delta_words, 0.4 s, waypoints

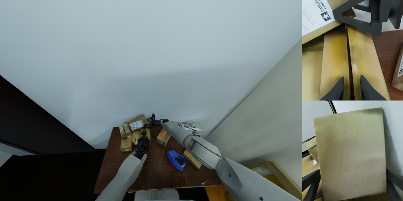R -57 778 502, -97 17 15, 20 33 92, 87. L -58 788 355, 8 56 82, 100 0 -10, 22. Base. Camera 932, 0 67 74, 100 0 0

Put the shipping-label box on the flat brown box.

R right 2 up 2 near 4 ccw 4 tipleft 1 close 11 L down 4 near 1 tipnear 1 cw 1 open 1 B500500500
